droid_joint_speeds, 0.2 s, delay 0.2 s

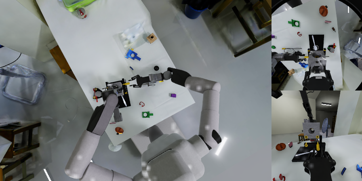R joints 54 45 -102 -67 77 -45 38, 474 -64 116, 37 93 0, 93 -37 0, 28. L joints -113 23 113 -85 13 -48 -57, 479 46 246, 23 -9 -97, 36 93 0, 56. Camera 352 -34 1318, 5 -2 -100, -55 -84 -1

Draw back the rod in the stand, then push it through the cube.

[0.02, -0.06, 0.00, 0.01, -0.03, 0.03, -0.07, 0.62, 0.00, 0.00, 0.00, 0.00, 0.00, 0.00, 0.00, 0.79]
